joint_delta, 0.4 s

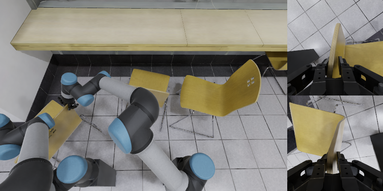R joints -131 -42 66 -127 -71 72, 380 458 80, -11 37 -92, -38 -88 -30, 13. L joints -143 -105 142 -121 -78 -107, 111 615 95, -20 10 -98, 59 81 -3, 16. Camera -81 -11 988, 51 -3 -86, -2 -100 2

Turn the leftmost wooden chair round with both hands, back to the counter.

R503523440556514429490 L495452521537494425488
